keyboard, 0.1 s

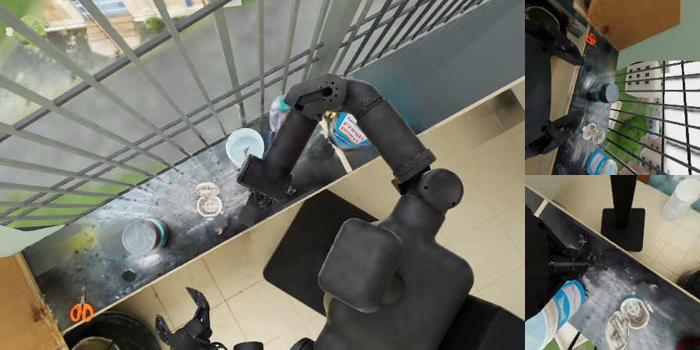R 7 1333 83, 2 100 1, -90 2 43, 5. L -256 1177 -241, -57 59 58, 73 4 68, 103. Camera 1407, 0 100 9, 100 0 0

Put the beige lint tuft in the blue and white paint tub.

R> a1 r25 w4 q3 x5
